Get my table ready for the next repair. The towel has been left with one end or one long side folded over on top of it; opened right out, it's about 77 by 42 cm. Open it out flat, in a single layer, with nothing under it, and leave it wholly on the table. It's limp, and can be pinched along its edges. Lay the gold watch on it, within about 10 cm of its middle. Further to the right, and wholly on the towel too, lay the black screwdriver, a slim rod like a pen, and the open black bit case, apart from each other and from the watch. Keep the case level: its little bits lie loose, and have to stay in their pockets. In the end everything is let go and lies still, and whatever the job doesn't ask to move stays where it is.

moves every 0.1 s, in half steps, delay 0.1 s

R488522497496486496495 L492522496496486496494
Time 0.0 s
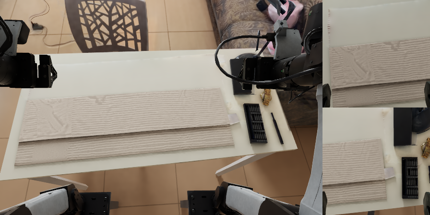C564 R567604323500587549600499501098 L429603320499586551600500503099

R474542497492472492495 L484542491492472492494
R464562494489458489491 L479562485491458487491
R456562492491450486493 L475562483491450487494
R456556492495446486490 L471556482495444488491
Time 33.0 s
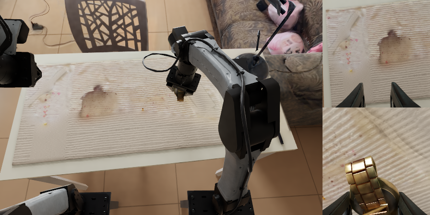C564 R523660343499600503594502465047 L429603320498586551600500503029

R430484500
R426484494502498500490
R426482498
R414482500504498500490
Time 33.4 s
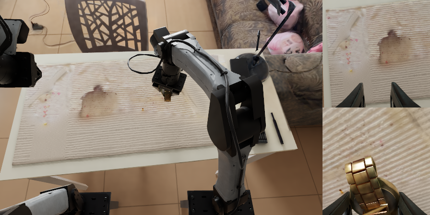C564 R511661343499600503595502468047 L429603320498586551600500503029

R430482496
R430482492502498500490
R428482494502500500490
R416482496502498500490
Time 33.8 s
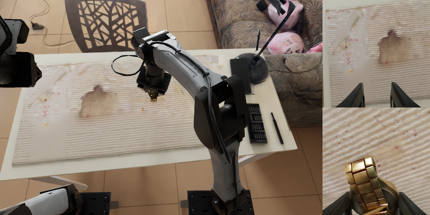C564 R498661342498600504596503471047 L429603320498586551600500503029

R432484494
R431492488500498500490
R433498488500498498490
R422502492500498500490
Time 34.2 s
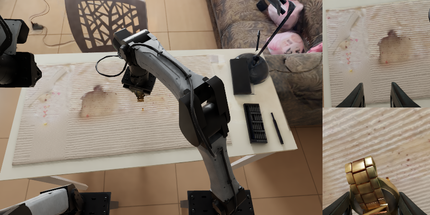C564 R486662342497600504597504475047 L429603320498586551600500503029

R438526491498498498490
R461540488496500494490
R484542491494504494490
R490538499496504496490
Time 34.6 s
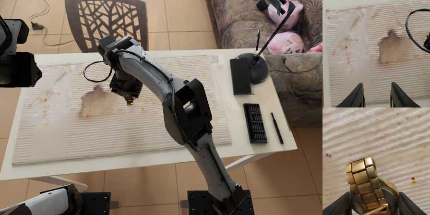C564 R477668340499600502597501478047 L429603320498586551600500503029

R492528504500504498490
R492518508
R494516506502504500490
R496516504
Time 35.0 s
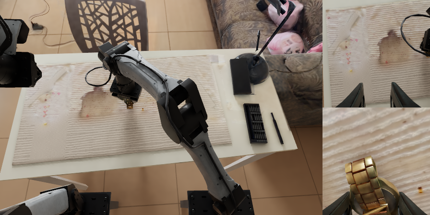C564 R477674340501600500597499477047 L429603320498586551600500503029

R498518502
R498514500
R498512500
R496512502
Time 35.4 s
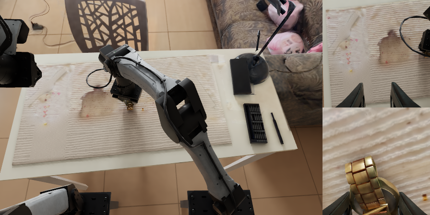C564 R477677340501600499597499477047 L429603320498586551600500503029

R498512502
R498508502
R498504502
hold
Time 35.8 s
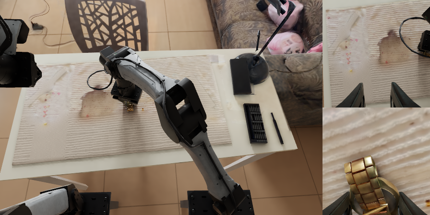C564 R477679340501600499597499477047 L429603320498586551600500503029

hold
R498500500500502498523
R498500500500502496523
R500498500500502498520
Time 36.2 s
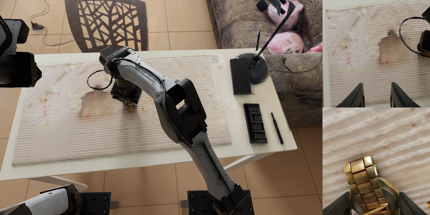C564 R477679341501600500597499477058 L429603320498586551600500503029

hold
R502494500
R502494500
R500496500
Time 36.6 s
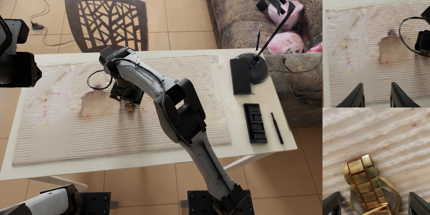C564 R477680341501600499597499476068 L429603320498586551600500503029

hold
hold
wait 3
R500472500
R500444498502500502500
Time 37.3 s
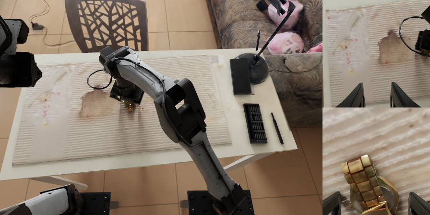C564 R477679341502600500597498475068 L429603320498586551600500503029

R518408495504498504500
R543388488506498504500
R571398484504496504500
R587414484506492504500
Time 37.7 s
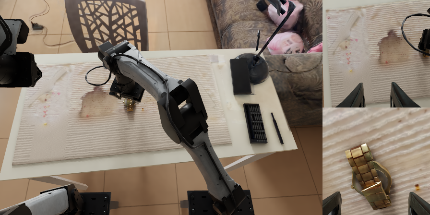C564 R478671339502600500597498476068 L429603320498586551600500503029

R599444491506492504500
R572472500506492504500
R564484503506490504494
R564484503508488506494
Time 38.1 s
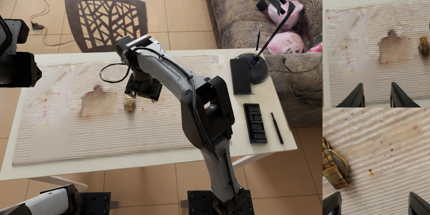C564 R493664336503600498597497476067 L429603320498586551600500503029

R578480498508488506500
R562472503510490509500
R562470509511490511500
R564476505512488509500
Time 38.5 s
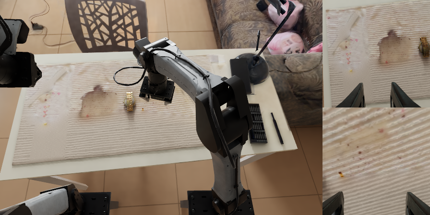C564 R505664335503600497598496479063 L429603320498586551600500503029

R580482494510488507500
R564480499510490507500
R564478501510490509494
R566480501510488507494
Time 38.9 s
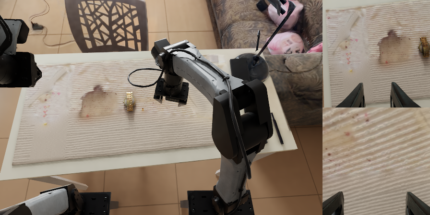C564 R516664333503600497598497482062 L429603320498586551600500503029

R580486494508486506500
R564484497508488506500
R562484497510488507500
R564484495510486507500
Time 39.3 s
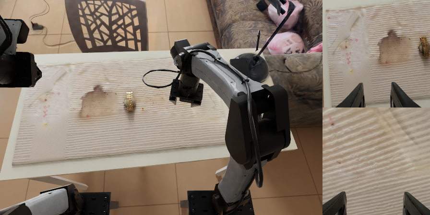C564 R529663332502600497599497484058 L429603320498586551600500503029

R579486490508486504500
R564484495508488504500
R564486495508488504494
R566488493508486504494
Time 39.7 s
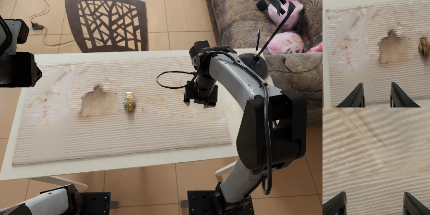C564 R540663331502600497599498486057 L429603320498586551600500503029

R579490488508486504500
R565488491508488504500
R564488493510486505500
R567488491510484505500
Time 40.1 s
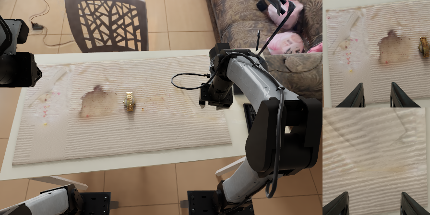C564 R552663329501600497599498488053 L429603320498586551600500503029

R579490488508484504500
R565490491508488502500
R561490491508486502494
R565490489508484502494
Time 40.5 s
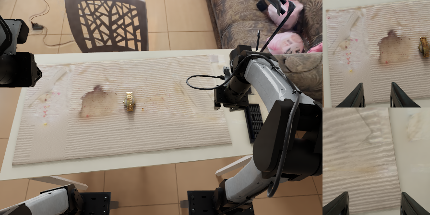C564 R564663328501600497600499491051 L429603320498586551600500503029

R577490488508484502500
R565490489508488502500
R563490491508486502500
R567490491508484502500
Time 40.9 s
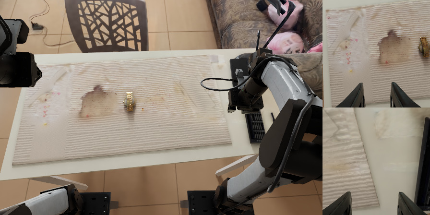C564 R576663326501600497600499494047 L429603320498586551600500503029

R577490492508484502500
R564490495508488502500
R562492499508486500494
R566498497506484502494
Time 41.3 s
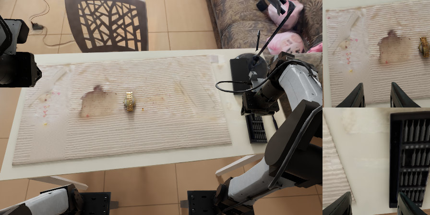C564 R587662323501600498600499497046 L429603320498586551600500503029

R578500496504484502500
R566500497504488502500
R564498495504486502500
R564496493502486502500
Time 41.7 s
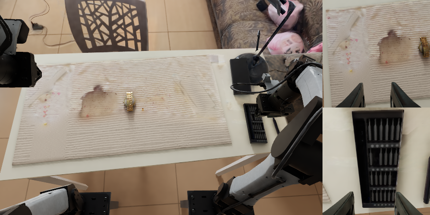C564 R599662322501600499600499500042 L429603320498586551600500503029

R570496494502486502500
R565498491502488502500
R551500489502488504494
R536500492502488504494
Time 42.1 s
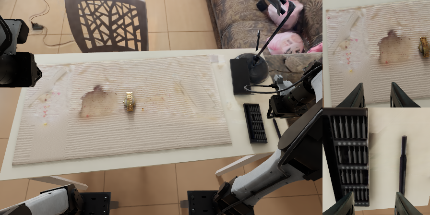C564 R610662322502600499600498503041 L429603320498586551600500503029

R532498494502490504500
R526498495502492504500
R522498495502492504500
R518498495502494504500
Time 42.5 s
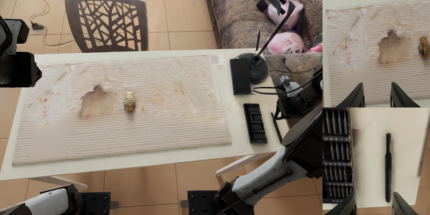C564 R616662321502600499600498506037 L429603320498586551600500503029

R516500495502494504500
R516500495502494504500
R516500495504496502500
R512500495
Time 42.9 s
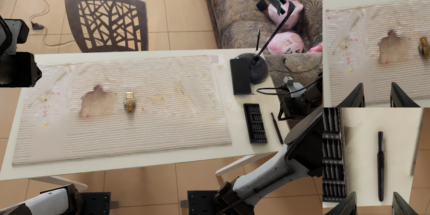C564 R619662320501600498600499508037 L429603320498586551600500503029

R508498496
R504498500
hold
hold
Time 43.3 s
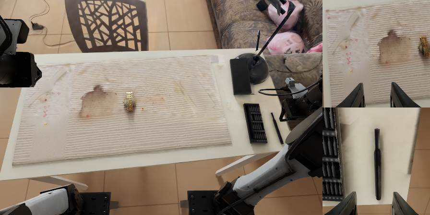C564 R620663320501600498600499508037 L429603320498586551600500503029

hold
hold
hold
R500498504
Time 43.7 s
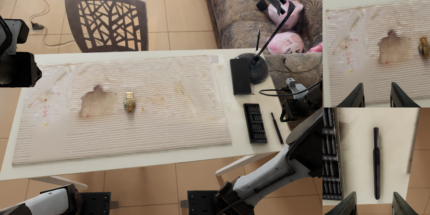C564 R620663319501600498600499509037 L429603320498586551600500503029

R498498506
R500498504
hold
hold
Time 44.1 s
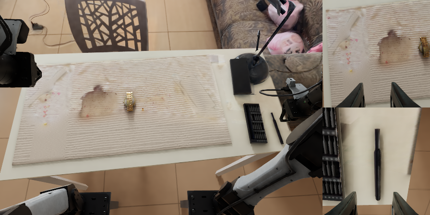C564 R620663320500600499600500509037 L429603320498586551600500503029

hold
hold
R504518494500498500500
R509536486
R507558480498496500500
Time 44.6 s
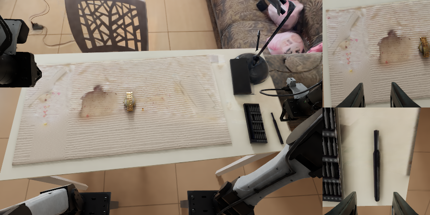C564 R621663320501600501600499509037 L429603320498586551600500503029

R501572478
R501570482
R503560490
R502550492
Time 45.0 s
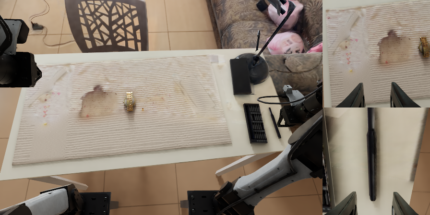C564 R622671317500600500599500510037 L429603320498586551600500503029

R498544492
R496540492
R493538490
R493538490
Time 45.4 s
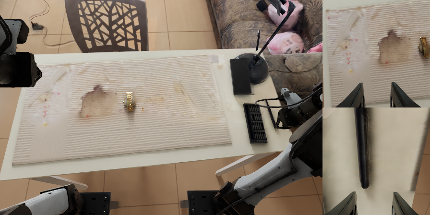C564 R623675318502600502599498511037 L429603320498586551600500503029

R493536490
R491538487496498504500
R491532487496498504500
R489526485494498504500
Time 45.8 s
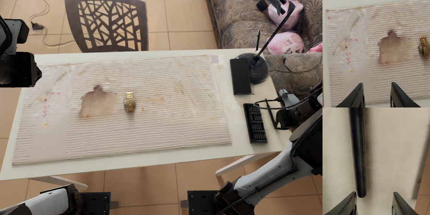C564 R623678318502600502599498511037 L429603320498586551600500503029

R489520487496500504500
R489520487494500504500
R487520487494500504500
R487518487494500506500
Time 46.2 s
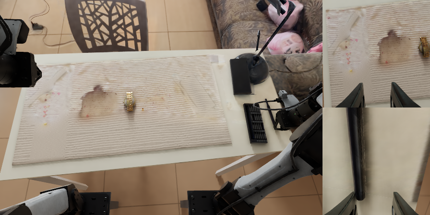C564 R623679318502600502599498511037 L429603320498586551600500503029

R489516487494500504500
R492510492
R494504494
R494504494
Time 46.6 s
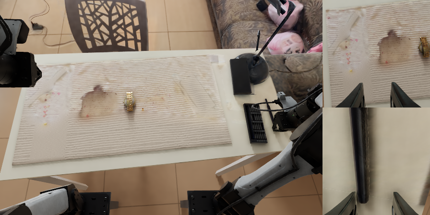C564 R622680317501600501599499511037 L429603320498586551600500503029

R494484500
R492462506498498502500
R486460533
R487460555
R484470569
R479486559
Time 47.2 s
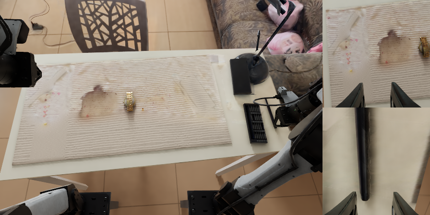C564 R622676322501600501599499513037 L429603320498586551600500503029

R482492531496504502500
R489500521496506502500
R493502518
R495506522
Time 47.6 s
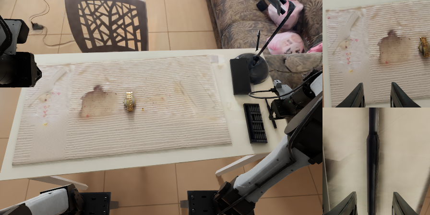C564 R620677327500600500599500513037 L429603320498586551600500503029

R495506522
R499504524
R503498524
R505498522504502496500
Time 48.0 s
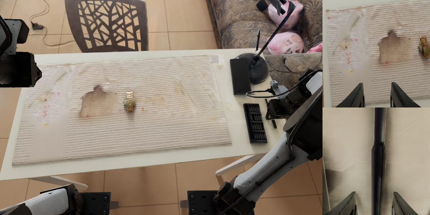C564 R618680328498600497599502513037 L429603320498586551600500503029

R507502520504502494500
R505504518504500496500
R505504518504500496500
R505504518504500496500
R505504518504500496500
R505504518504500496500
R505504518504500496500
R505504518504500496500
R505504516
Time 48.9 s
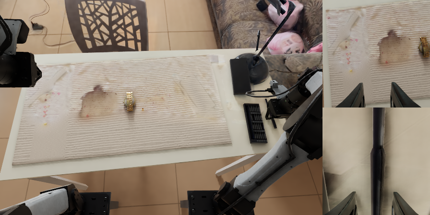C564 R618680329498600497599502512037 L429603320498586551600500503029

R503504514
R503504514504500496463
R503504514504500496463
R497504510502500500486
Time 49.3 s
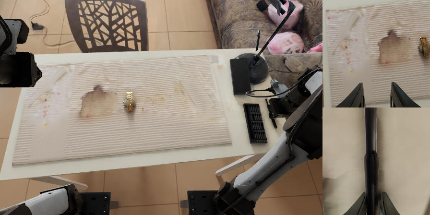C564 R619680330501600499599500512013 L429603320498586551600500503029

R496502508502500502490
R496502508502500502490
R496502508502500502490
R496502508
R496502508
R496502508
R496502508
R496502508
R496502508
R496502508
R496502508
R496474508
R496446506
R478408507
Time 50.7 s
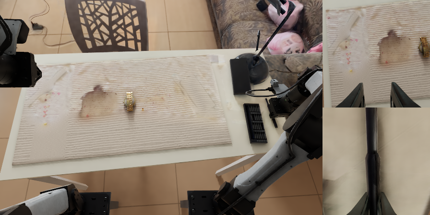C564 R619680331501600499599499512011 L429603320498586551600500503029

R458376498
R428392490
R409410487
R401434485
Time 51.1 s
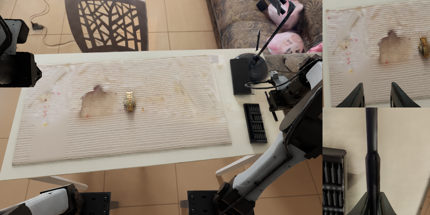C564 R614671334500600500599500514011 L429603320498586551600500503029

R423458478
R427470478498508502490
R427472480500508500490
R417468484502508498490
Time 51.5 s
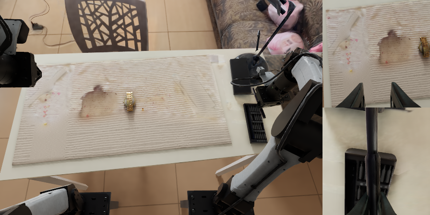C564 R600668334499600498599501515011 L429603320498586551600500503029

R434462493504506496490
R436462497506508496490
R434466495506508496490
R422470490504508496490
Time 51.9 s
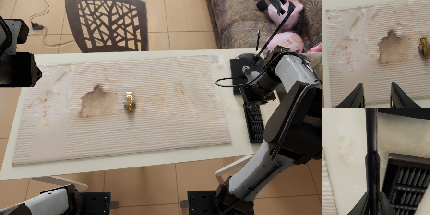C564 R588668334499600497599501515011 L429603320498586551600500503029

R438468491506508496490
R438468495506508496490
R436470493506510496490
R426470494506510496490
